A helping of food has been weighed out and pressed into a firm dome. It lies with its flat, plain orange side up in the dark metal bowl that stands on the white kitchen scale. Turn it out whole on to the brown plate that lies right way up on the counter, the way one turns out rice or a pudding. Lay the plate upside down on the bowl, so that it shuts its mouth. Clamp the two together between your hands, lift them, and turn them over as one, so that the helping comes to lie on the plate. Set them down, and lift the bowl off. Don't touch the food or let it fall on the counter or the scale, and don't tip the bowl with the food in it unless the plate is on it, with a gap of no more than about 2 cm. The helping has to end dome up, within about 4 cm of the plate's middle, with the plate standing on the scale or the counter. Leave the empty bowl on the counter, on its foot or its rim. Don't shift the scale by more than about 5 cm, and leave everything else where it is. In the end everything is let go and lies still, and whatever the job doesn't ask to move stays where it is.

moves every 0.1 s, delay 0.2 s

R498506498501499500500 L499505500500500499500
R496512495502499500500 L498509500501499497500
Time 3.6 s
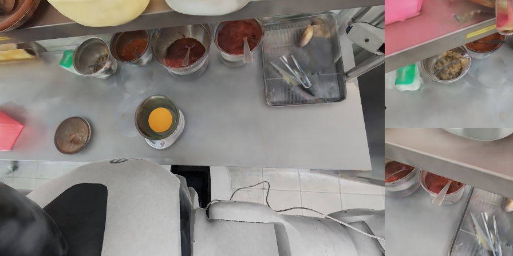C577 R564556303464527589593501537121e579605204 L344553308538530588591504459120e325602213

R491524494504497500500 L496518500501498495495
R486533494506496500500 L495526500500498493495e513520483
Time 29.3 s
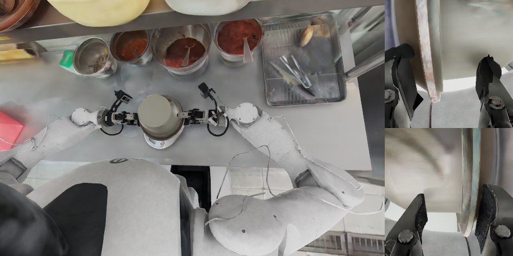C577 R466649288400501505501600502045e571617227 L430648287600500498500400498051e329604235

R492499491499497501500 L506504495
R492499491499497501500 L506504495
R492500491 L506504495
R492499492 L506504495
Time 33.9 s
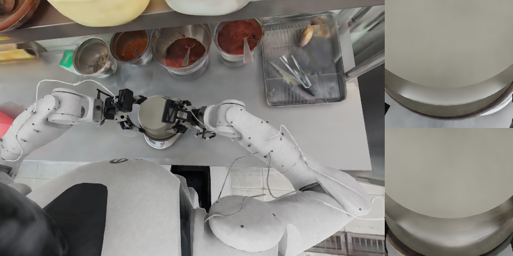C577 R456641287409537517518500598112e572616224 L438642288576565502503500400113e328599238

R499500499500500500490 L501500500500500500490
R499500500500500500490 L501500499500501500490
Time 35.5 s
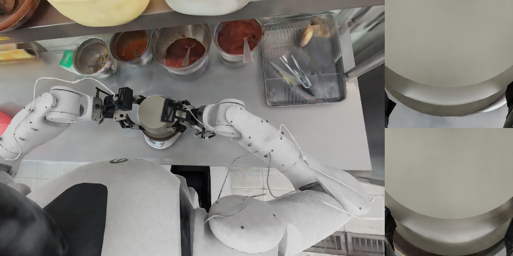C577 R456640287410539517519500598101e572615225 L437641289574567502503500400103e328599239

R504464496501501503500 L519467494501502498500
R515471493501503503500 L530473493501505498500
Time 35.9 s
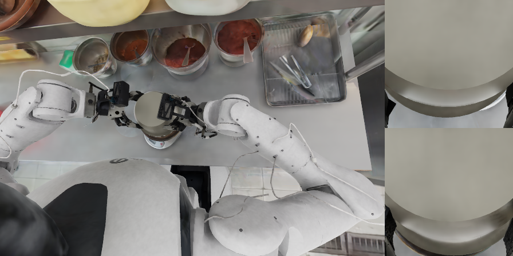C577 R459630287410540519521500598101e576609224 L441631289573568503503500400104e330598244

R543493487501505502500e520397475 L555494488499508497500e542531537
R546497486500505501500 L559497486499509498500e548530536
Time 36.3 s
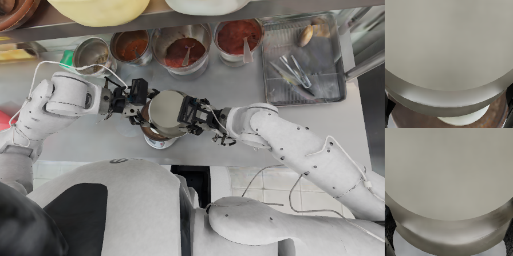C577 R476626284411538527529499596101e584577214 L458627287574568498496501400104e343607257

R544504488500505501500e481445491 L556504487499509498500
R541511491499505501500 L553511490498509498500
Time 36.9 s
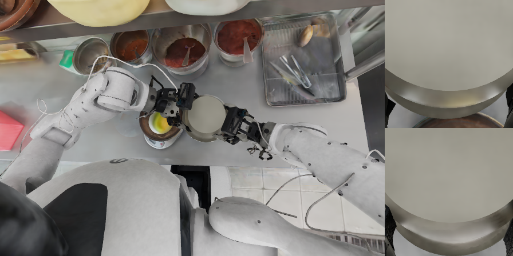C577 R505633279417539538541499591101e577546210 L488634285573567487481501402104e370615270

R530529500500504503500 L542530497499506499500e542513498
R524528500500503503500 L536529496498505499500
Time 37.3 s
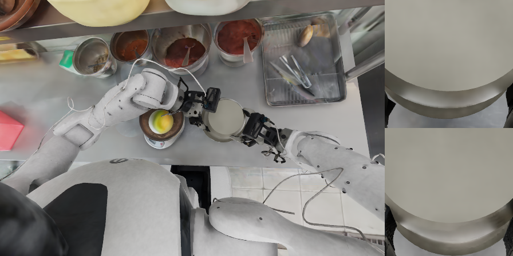C577 R520646279419539544548499588101e580553212 L504647286572567482474502404104e386619270

R504521499 L515522494498502499500
R498514500501500503500 L510515494
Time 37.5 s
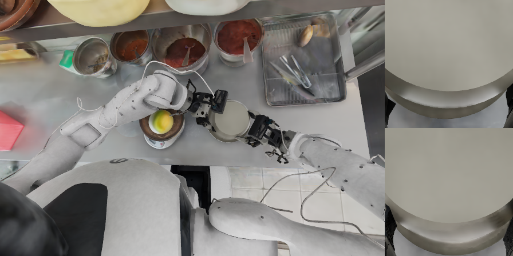C577 R525652279421540546550499587101e582557212 L508653287571567480472501404104e391620270

R496510500 L507511494
R494504500 L506505494
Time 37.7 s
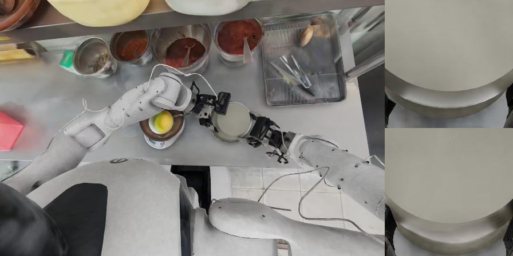C577 R527657279421540546550499587101e583561213 L510658287571567479471501404104e393621269

R494501500 L505501494
R494500499 L506498493
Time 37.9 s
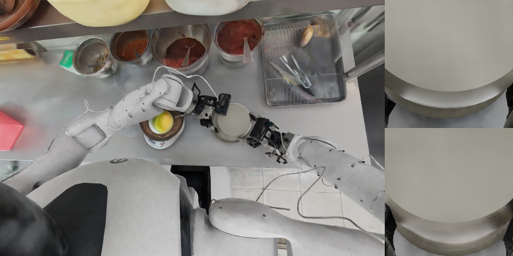C577 R527659279421539547550499586100e583564213 L510661287571567479471500404104e393621269

R494499499 L506497493
R494499499 L506497492e500497502
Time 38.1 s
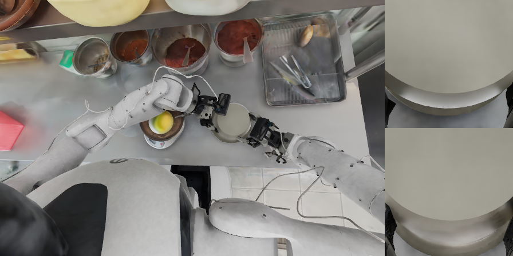C577 R527659279420538547551499586100e583565213 L510661287571568479472500404104e393622268

R494499499 L506496492
R494499499 L506496492
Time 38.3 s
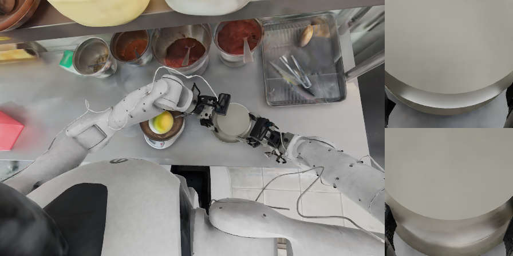C577 R527659279421538547551499586100e583565213 L510662287571568479472500404104e393621269

R494499499 L506496492
R494499499 L506496492
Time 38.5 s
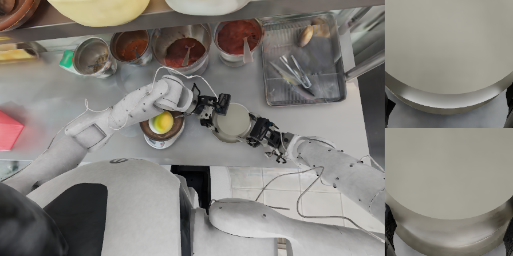C577 R527659279421538547551499586100e583565213 L510662287571568479472500404104e393621269

R494499499 L506495492
R495499498500499501490 L505496492499502498490
R496499498 L504496493
R498500497500499501514 L502496493499502498508
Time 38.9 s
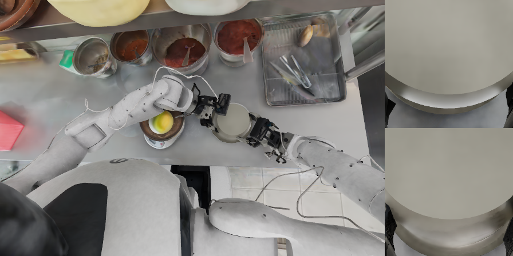C577 R527659279421538547551499586100e583565213 L510662287571568479472500404104e393621269

R500501496 L500497494
R506499493500499501513 L496493497500501499514
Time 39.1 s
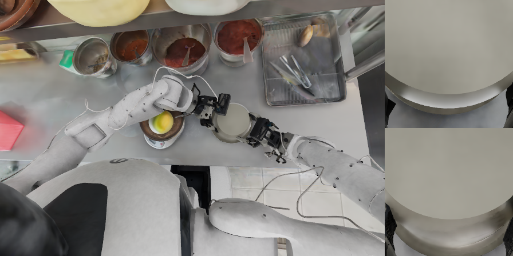C577 R527659279420538547550499586101e583565213 L510662287571567479471500404104e393621269

R513497491499499501505 L490490502500500500515
R520491489 L487478503501499500512e485490508
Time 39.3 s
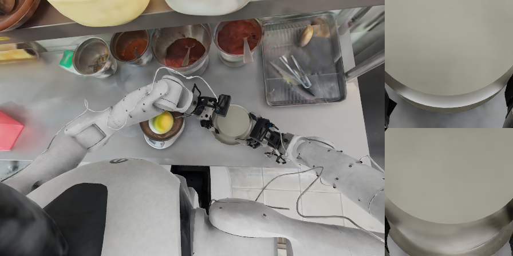C577 R527659278420537547550499587112e583565213 L510660285572566477470500405104e392621269

R524486487 L485469505e482488509
R525484486 L478464499501498499500
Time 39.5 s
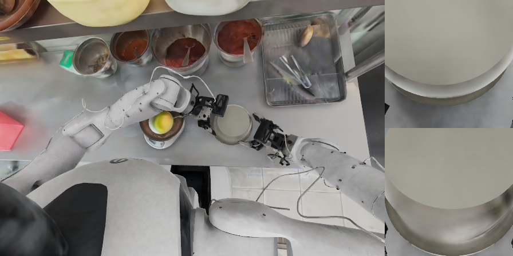C577 R529658277419536546549500587115e583563213 L508658285572566477470499405116e390620270

R524483486 L472462495500495498500
R518487490 L465461490501493497500
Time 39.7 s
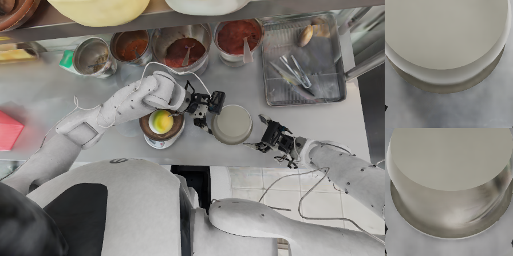C577 R534654274419536546549500587116e582559213 L505652285572566478471499404118e386618271

R512491493 L461460485501492497500
R505496496 L455466485500492497500
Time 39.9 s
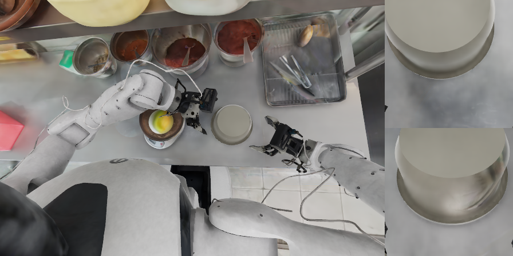C577 R539651272419537546549500587116e581555213 L498644284574565481476499403118e379617271

R502499498 L452472488500493498500
L444486494501492499500e450498467
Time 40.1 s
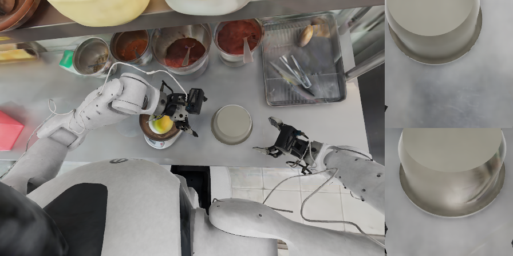C577 R541649270419537546549500587116e580553213 L488635281577562486483500402118e367616267

L439494498501492499500e446496458
L435501499500492500500
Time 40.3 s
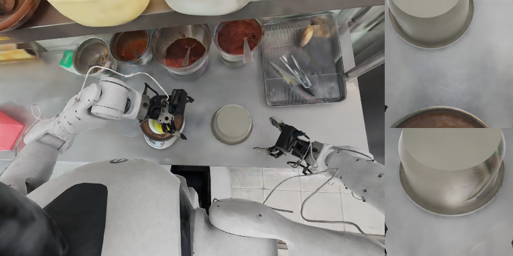C577 R541649270419537546549500587116e580553213 L480632280578562489487500401118e359615263

L434501500500492500500
L433503500500492501500
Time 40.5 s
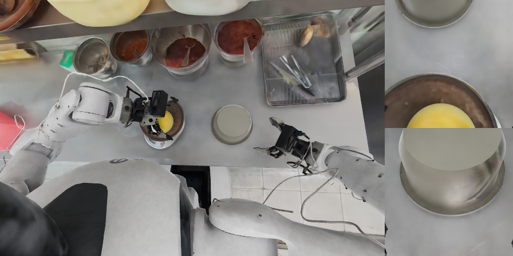C577 R541649270419537546549500587116e580553213 L467631280579561494492500400118e347614255

L433504501500492502500
L433504501500492502500e461442443
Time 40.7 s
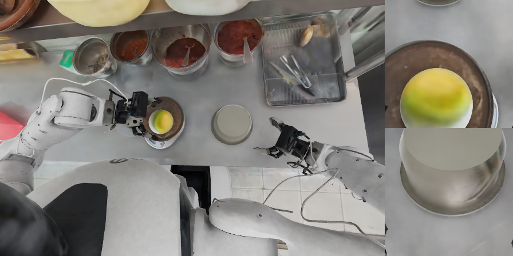C577 R541649270419537546549500587116e580553213 L454631280579561498497500400118e336607245

L432505500500492502500e470421447
L435506499500493502500
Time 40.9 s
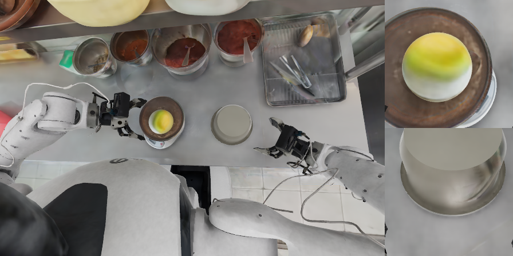C577 R541649270419537546549500587116e580553213 L441631281579561502503500400118e326596234

L437507498499493503500
L451508499499495503500
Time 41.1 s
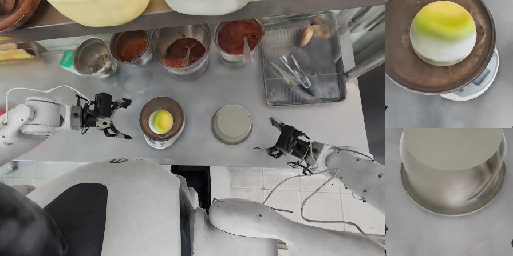C577 R541649270419537546549500587116e580553213 L428631281580560507508501400118e321579225

L464508499499496503500
L483504499
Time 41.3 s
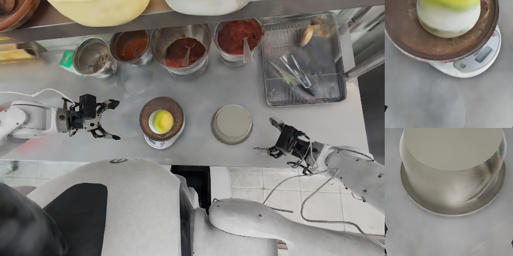C577 R541649270419537546549500587116e580553213 L417631282579560510512501401118e320560220

L493502501
hold
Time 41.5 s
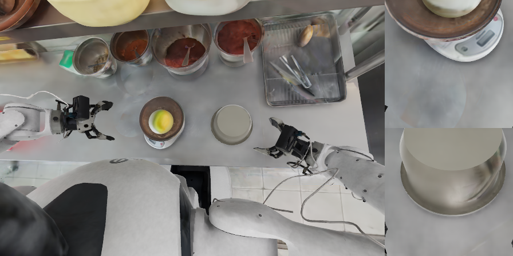C577 R541649270419537546549500587116e580553213 L411632281578561511514500401118e322553219

hold
hold
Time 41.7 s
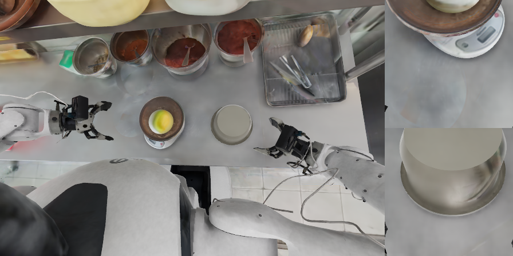C577 R541649270419537546549500587116e580553213 L410633281578561512515500401118e322552219

hold
hold
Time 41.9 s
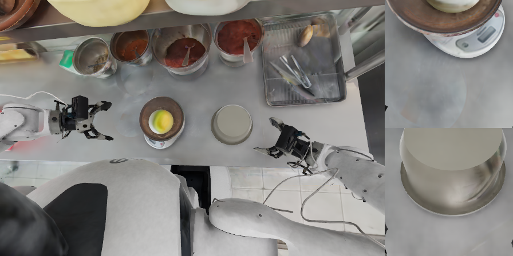C577 R541649270419537546549500587116e580553213 L410633281578561512515500401118e322552219

hold
hold
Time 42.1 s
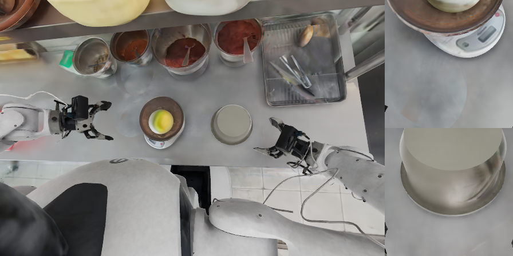C577 R541649270419537546549500587116e580553213 L410633281578562512515500401118e322552219

hold
hold
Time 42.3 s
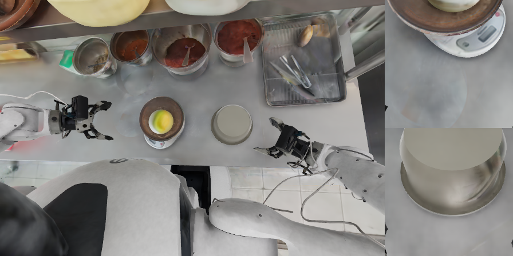C577 R541649270419537546549500587116e580553213 L410633282578562512515500401118e322552219

hold
hold
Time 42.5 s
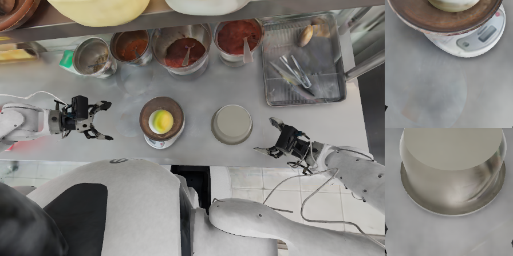C577 R541649270419537546549500587116e580553213 L410633282578562512515500401118e322552219

hold
